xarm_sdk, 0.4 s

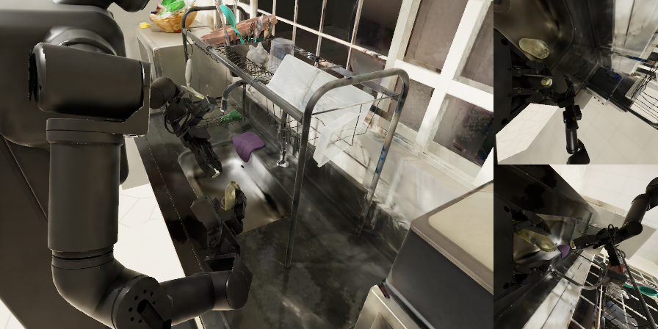R 274 -22 122, 42 89 -15, 83 -32 45, 66. L 262 45 175, 12 -87 -48, -80 -37 47, 25. Camera 16 -685 768, 35 72 -59, 90 -44 0
right.set_servo_cartesian([273.8, -22.3, 122.0, 108.4, -61.4, 138.4])
right.set_gripper_position(545)
left.set_servo_cartesian([261.6, 45.0, 174.7, 135.3, -47.8, -28.8])
left.set_gripper_position(205)

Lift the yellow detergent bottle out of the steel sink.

right.set_servo_cartesian([274.8, -4.4, 68.5, 148.0, -75.8, 87.2])
right.set_gripper_position(771)
left.set_servo_cartesian([271.6, 82.1, 177.7, 166.3, -40.8, -55.0])
left.set_gripper_position(0)
